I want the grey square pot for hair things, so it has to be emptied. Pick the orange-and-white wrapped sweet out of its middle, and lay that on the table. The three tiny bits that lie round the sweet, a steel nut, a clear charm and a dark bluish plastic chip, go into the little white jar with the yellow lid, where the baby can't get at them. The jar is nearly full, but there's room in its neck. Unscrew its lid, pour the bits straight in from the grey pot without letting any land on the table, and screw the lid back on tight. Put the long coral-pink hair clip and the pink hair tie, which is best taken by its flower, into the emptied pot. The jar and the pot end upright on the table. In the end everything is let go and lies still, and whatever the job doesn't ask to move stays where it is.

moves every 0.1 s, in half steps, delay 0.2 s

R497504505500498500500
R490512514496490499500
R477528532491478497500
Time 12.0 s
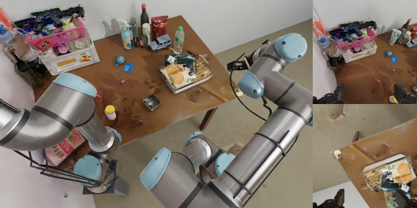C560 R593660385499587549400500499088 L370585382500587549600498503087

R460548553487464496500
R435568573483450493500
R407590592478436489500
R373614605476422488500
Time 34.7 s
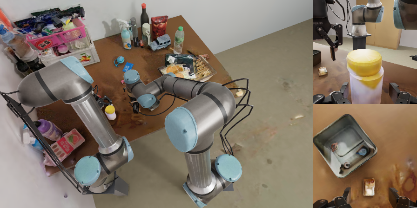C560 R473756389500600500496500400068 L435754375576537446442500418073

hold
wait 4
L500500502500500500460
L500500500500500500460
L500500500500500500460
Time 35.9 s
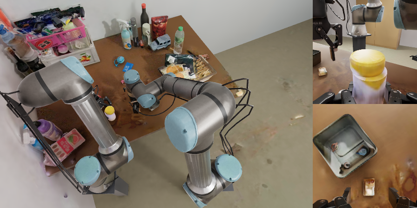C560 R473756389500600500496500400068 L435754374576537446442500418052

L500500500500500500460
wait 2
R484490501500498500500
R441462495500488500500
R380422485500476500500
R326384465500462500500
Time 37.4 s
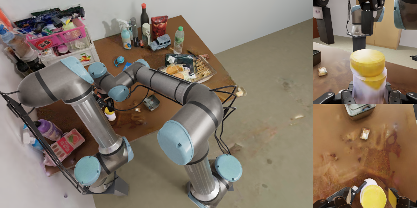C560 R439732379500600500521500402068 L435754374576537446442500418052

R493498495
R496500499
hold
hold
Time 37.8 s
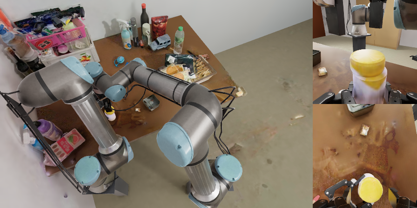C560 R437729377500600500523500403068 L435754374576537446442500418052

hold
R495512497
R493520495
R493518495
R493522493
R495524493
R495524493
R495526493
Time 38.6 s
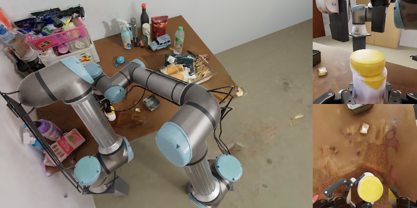C560 R436731377500600500523500403068 L435754374576537446442500418052

R495524495
R495524495
R497522496
R497520496
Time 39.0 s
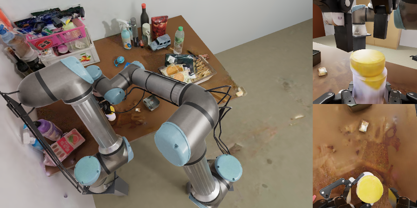C560 R435734376500600500523500403068 L435754374576537446442500418052

R500520498
R500518498
R500518498
R500516498
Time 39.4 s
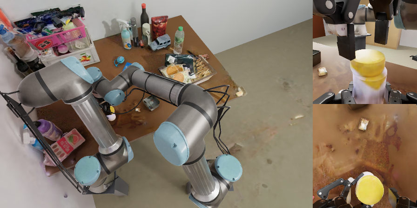C560 R434736376500600500523500403068 L435754374576537446442500418052

R500514498
R502512498
R502512498
R502510498
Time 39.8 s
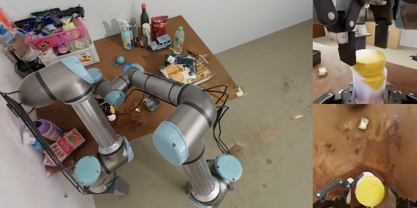C560 R434738376500600500523500403068 L435754374576537446442500418052

R502510500
R502510500
R500512500
R500512500
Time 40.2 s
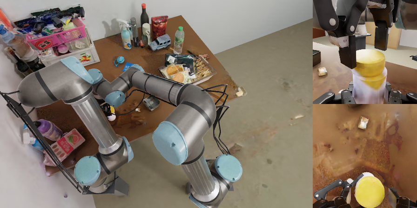C560 R434739376500600500523500403068 L435754374576537446442500418052

R502512500
R502512500
R502510498
R502510500
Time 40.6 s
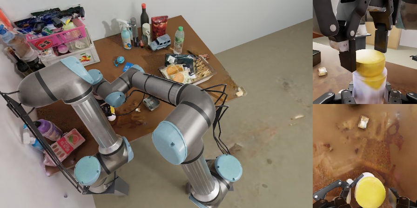C560 R434740376500600500523500403068 L435754374576537446442500418052

R502508500
R502506500
R502504500
R502504500
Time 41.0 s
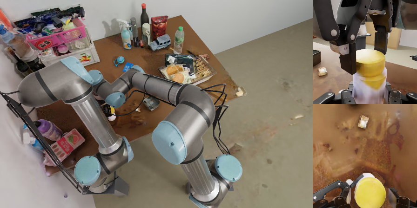C560 R434741376500600500523500403068 L435754374576537446442500418052

hold
hold
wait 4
R498498500500500500460
R498498500500500500460
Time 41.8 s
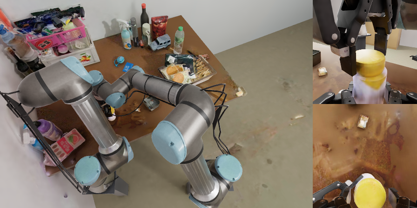C560 R435741376500600500523500403068 L435754374576537446442500418052

R498498500500500500460
hold
R498498500500500500460
R498498500500500500460
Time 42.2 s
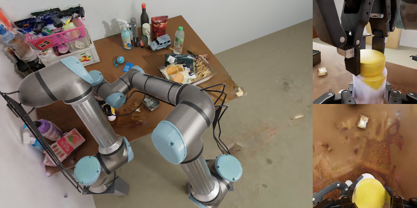C560 R435741376500600500523500403054 L435754374576537446442500418052

R498498500500500500460
R498498500500500500460
R500498500500478500490
R500498500500456500490
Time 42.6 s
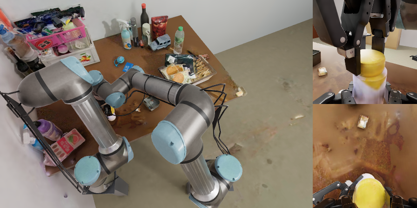C560 R435741376500600500523500403053 L435754374576537446442500418052

R500498500500434500490
R500498500500422500490
R500498500500414500490
R500498500500412500490
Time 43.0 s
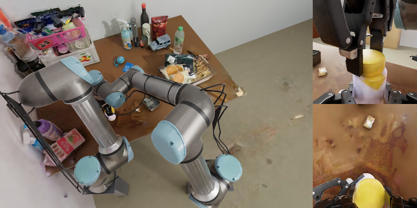C560 R435741376500600500537499407053 L435753374576537446442500418052

R500498500500410500490
R500498498500408502490
R500498498500408502490
R500498498500408502490
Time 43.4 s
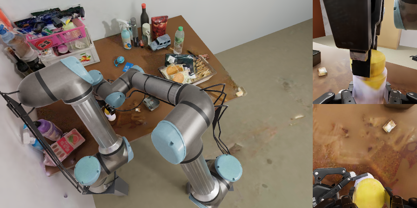C560 R435741376501600500568499427053 L435753374576537446442500418052

R500496498500408502490
R500496498500408500490
R500496498500408500490
R500496498500410500490
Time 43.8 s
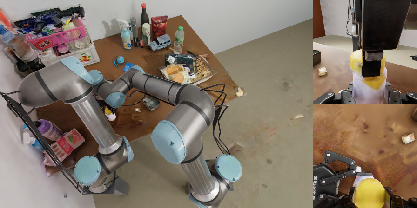C560 R434741376500600500591500458053 L435754374576537446442500418052

R500496498500410500490
R502496498500410500490
R502498498500430500490
R502498498500452500490
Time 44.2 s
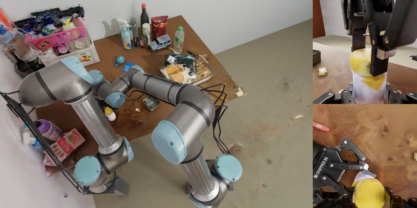C560 R434741376500600500600500495053 L435754374576537446442500418052

R502494498500472500490
R502492498500486500490
R502482498500494500490
R502474500
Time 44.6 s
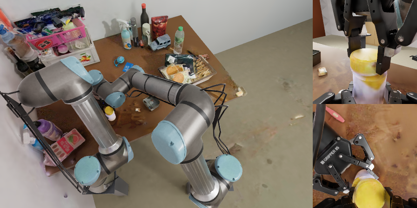C560 R434741376500600500598500519053 L435754374576537446442500418052

R502468500
R502464500
R500462500
R500460498
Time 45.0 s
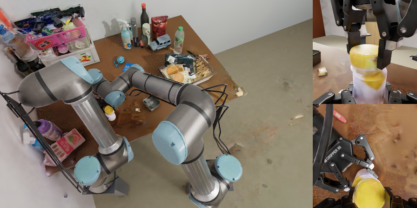C560 R434739376501600500598500520053 L435754374576537446442500418052

R500468498
R500476498
R500486498
R500492498
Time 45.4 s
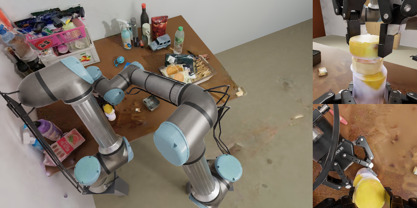C560 R434735376501600500598499520053 L435754374576537446442500418052

R500494500
R500498500
hold
hold
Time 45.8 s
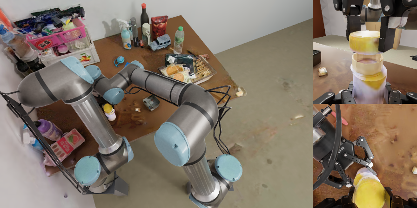C560 R434733376501600500598499520053 L435754374576537446442500418052

hold
R509500507500506500490
R518500511500512500490
R525500518500522500490
R532502523500528500490
R534502525500536500490
R534502525500540500490
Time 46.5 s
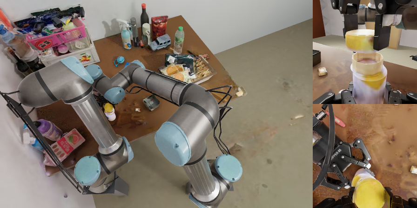C560 R436733377500600500599500516053 L435754374576537446442500418052

R537502527500544500490
R537502527500546500490
R537502527500548500490
R537502527500550500490
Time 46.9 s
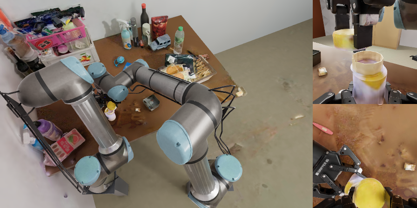C560 R440733380500600500600500500053 L435754374576537446442500418052

R537502527500550500490
R537504527500552500490
R535508527500550500490
R534512525500548500490
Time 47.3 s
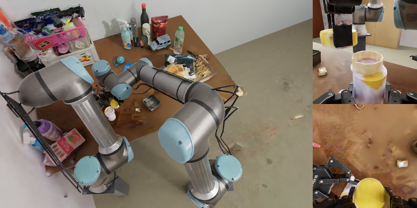C560 R444733383500600500598500480053 L435754374576537446442500418052

R532518523500546500490
R529524520500542500490
R525530516500538500490
R520536513500534500490
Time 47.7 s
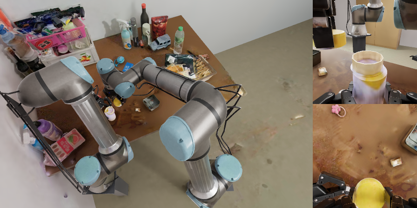C560 R448734386500600500592500461053 L435754374576537446442500418052

R516540510500526500490
R511544508500518500490
R509548507500510500490
R509548505
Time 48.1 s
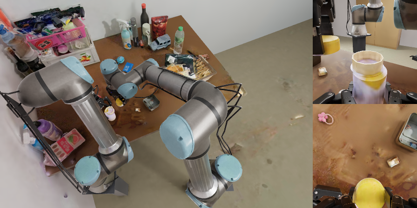C560 R450737388500600500585500448053 L435754374576537446442500418052

R509550505
R509550505
R509550505
R509550505
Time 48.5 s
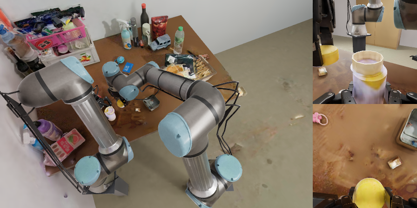C560 R451742389500600500584501445053 L435754374576537446442500418052

R509548505
R509548505
R509548505
R509550503
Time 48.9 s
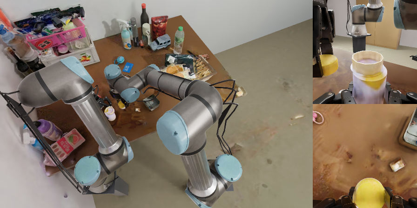C560 R452747389500600501584501445053 L435754374576537446442500418052

R509550503
R509550503
R509550503
R506550501
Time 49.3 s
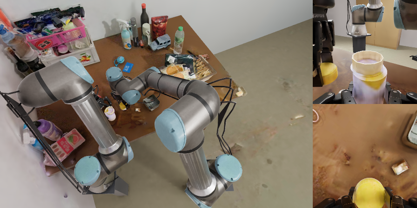C560 R452753390500600501584501445053 L435754374576537446442500418052

R506546501
R504544499
R504536499
R504532499
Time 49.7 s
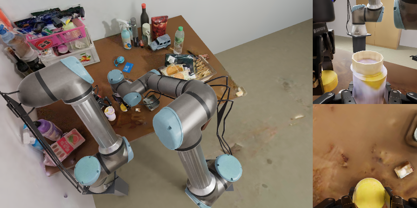C560 R453758390500600501584501445053 L435754374576537446442500418052

R504522499
R504516499
R504512499498500498514
R504508499498500498511
